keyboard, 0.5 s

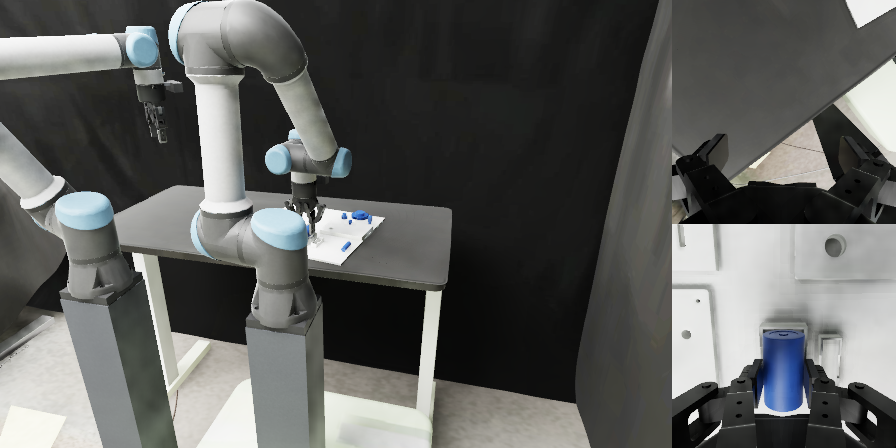R -97 532 1252, 0 100 0, 91 0 -42, 31. L -531 258 1304, -1 100 3, 56 3 -83, 85. Camera 585, 0 38 92, 100 1 0

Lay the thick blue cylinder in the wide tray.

R> f5 x31
